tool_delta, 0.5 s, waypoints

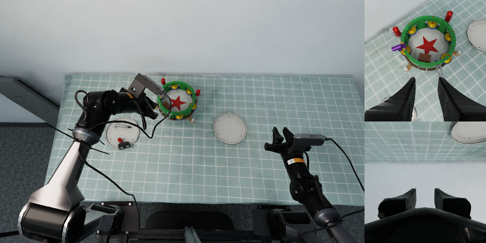R 351 680 249, 2 39 92, -100 0 2, 29. L -108 608 325, 36 82 44, 77 1 -64, 29. Camera 851, 0 92 39, 100 0 0

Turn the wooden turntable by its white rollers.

R500500500500500500501 L486455557477496533501
